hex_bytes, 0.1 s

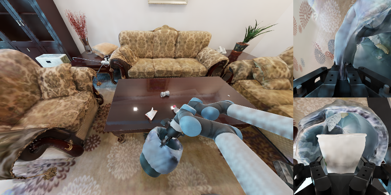R 194 632 244, -58 60 -55, 68 0 -73, 63. L 104 608 156, -46 77 -43, 57 63 52, 6. Camera 1285, 1 72 69, 100 -1 0

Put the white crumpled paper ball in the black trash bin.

817806856800800800BAF800800800800800800FFF
